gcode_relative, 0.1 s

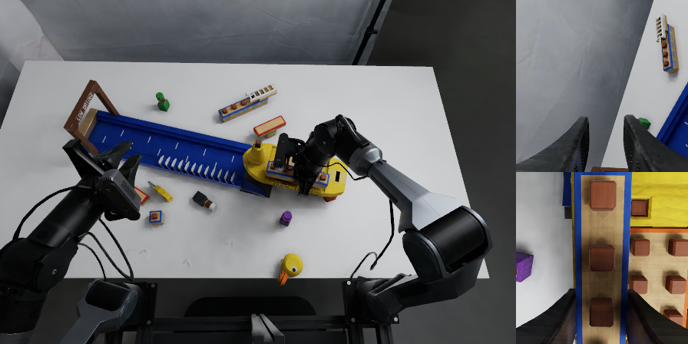R 293 -122 119, 4 16 -99, 97 -24 1, 31. L 237 217 347, 89 -31 -34, -43 -30 -86, 25. Camera -6 2 851, 38 -2 -92, -1 -100 2

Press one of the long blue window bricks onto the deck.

T1 G91 G1 X0.0 Y0.0 Z0.0 A0.0 B0.0 C0.0 S0.0
T2 G91 G1 X0.0 Y0.0 Z0.0 A0.0 B0.0 C0.0 S24.3
